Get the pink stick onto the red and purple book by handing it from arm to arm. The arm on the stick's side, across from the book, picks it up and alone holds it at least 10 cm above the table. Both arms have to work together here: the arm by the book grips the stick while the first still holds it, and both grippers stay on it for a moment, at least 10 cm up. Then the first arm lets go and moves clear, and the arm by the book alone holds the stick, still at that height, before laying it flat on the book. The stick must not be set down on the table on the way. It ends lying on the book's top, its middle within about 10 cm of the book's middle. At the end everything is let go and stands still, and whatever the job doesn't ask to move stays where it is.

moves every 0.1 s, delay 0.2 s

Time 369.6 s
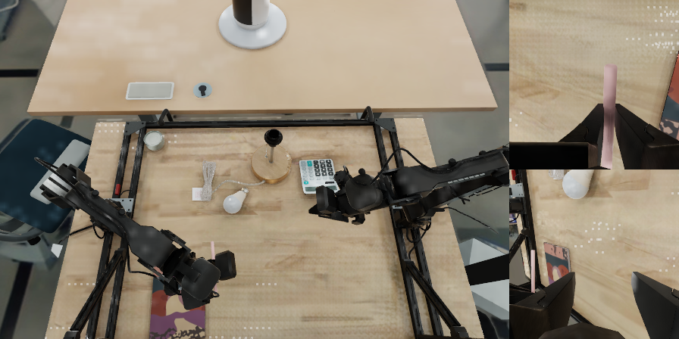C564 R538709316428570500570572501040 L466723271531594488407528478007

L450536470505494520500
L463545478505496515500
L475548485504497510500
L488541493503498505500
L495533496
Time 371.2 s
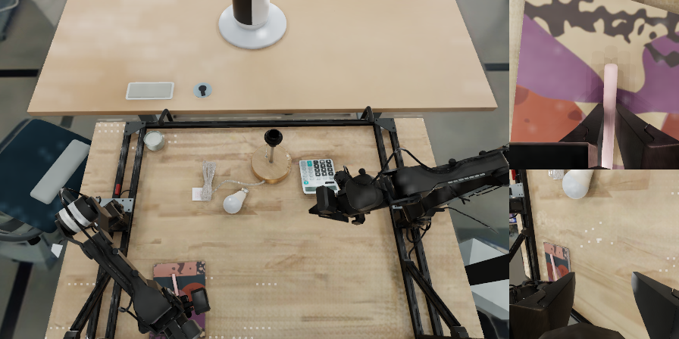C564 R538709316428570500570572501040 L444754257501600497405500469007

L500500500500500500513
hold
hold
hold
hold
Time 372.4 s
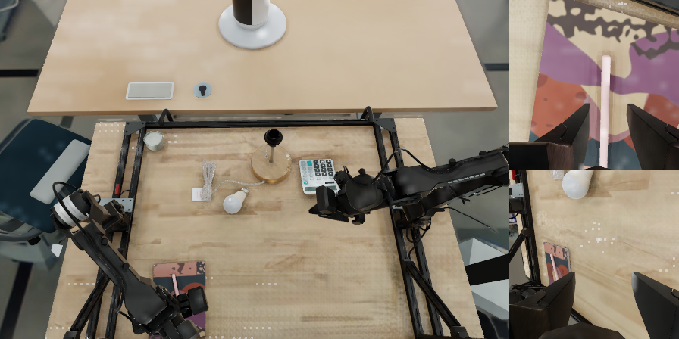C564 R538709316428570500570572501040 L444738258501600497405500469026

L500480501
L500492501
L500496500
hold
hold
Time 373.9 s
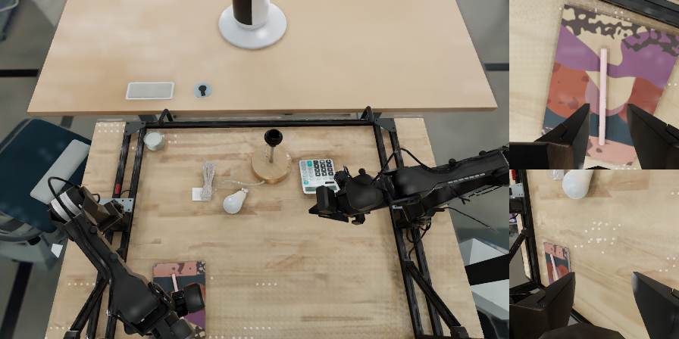C564 R538709316428570500570572501040 L444728257501600497405500469026

hold
hold
hold
hold
hold
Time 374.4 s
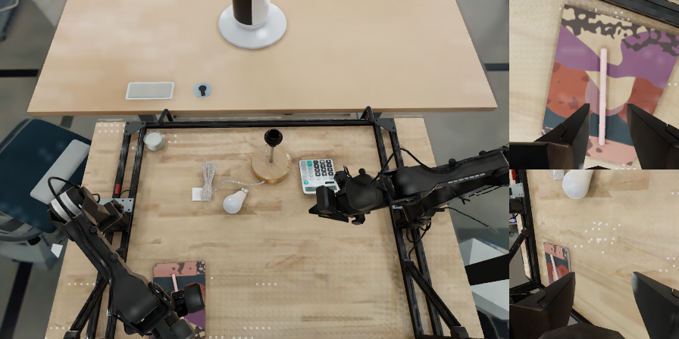C564 R538709316428570500570572501040 L444728258501600497405500469026

done
